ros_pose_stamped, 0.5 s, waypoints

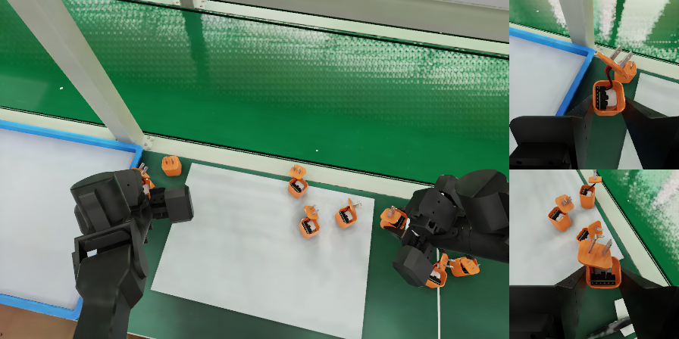R 332 -76 81, 43 43 -79, 72 -70 1, 30. L 458 371 72, 70 1 -71, 1 -100 -1, 27. Camera 218 196 681, 39 -6 -92, -15 -99 0
right_pose: {position: {x: 0.3321, y: -0.0765, z: 0.0811}, orientation: {x: -0.871, y: -0.371, z: -0.297, w: 0.122}}
right_gripper: {position: 0.0296}
left_pose: {position: {x: 0.4578, y: 0.3714, z: 0.0719}, orientation: {x: -0.925, y: -0.004, z: -0.380, w: 0.005}}
left_gripper: {position: 0.0272}

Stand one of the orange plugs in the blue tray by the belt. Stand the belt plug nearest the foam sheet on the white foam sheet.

right_pose: {position: {x: 0.2870, y: 0.0674, z: 0.0738}, orientation: {x: -0.808, y: -0.494, z: -0.276, w: 0.164}}
right_gripper: {position: 0.0000}
left_pose: {position: {x: 0.5188, y: 0.5041, z: 0.0717}, orientation: {x: -0.914, y: -0.138, z: -0.378, w: 0.059}}
left_gripper: {position: 0.0000}
